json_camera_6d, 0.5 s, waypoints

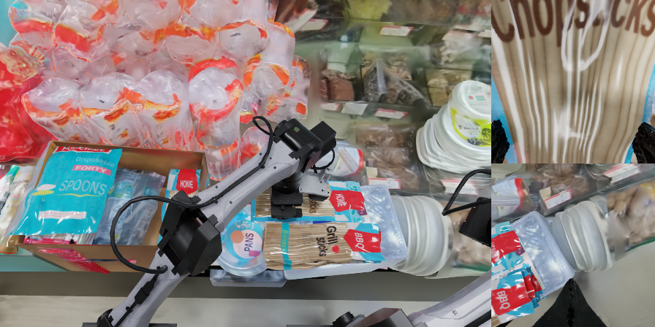R 409 102 606, 9 -1 100, 90 43 -8, 0. L 84 86 808, -4 50 86, 4 86 -50, 92. Camera 1587, 1 -48 -88
{"right": {"position": [0.409, 0.102, 0.606], "rotation": [0.428, -0.903, -0.045, 0.899, 0.431, -0.082], "gripper": 0.000}, "left": {"position": [0.084, 0.086, 0.808], "rotation": [0.999, -0.012, 0.053, 0.037, 0.865, -0.501], "gripper": 0.092}}

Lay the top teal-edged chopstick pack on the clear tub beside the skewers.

{"right": {"position": [0.409, 0.102, 0.606], "rotation": [0.428, -0.902, -0.045, 0.899, 0.431, -0.082], "gripper": 0.000}, "left": {"position": [0.089, 0.090, 0.808], "rotation": [1.000, 0.003, 0.031, 0.013, 0.857, -0.514], "gripper": 0.082}}
